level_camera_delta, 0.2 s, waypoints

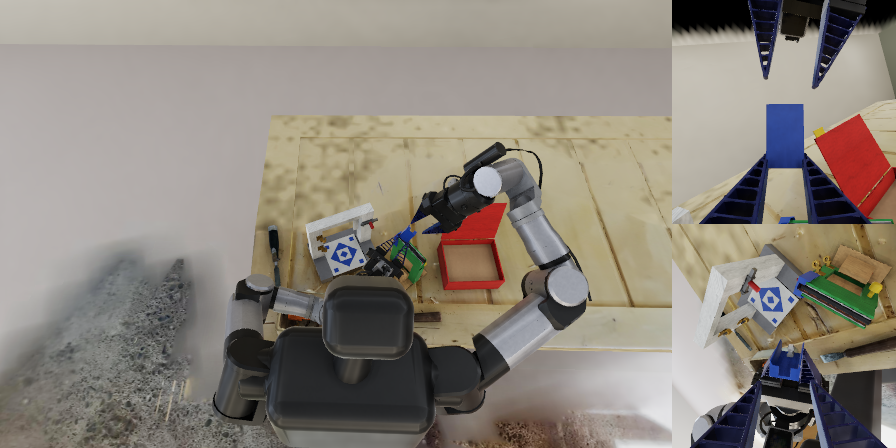R 218 926 544, -47 87 13, 75 47 -46, 43. L 182 994 540, 62 -34 70, 78 28 -56, 29. Camera 1269, -1 86 51, 100 2 0

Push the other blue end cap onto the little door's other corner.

R501501500500500500501 L499501504512495515471
